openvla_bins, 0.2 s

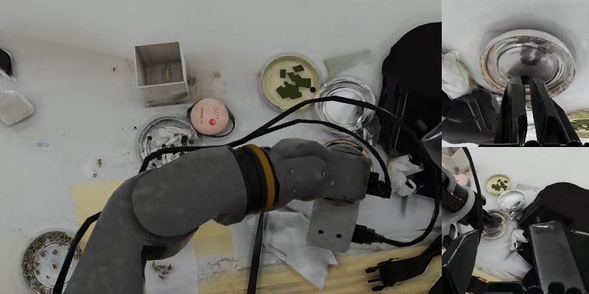R 279 36 533, -43 -52 74, 86 -48 17, 82. L 157 28 706, 24 0 97, -95 -20 23, 6. Camera 711, 0 -27 -96

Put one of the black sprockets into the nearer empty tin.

128 128 128 128 128 128 255 129 129 130 128 128 128 0
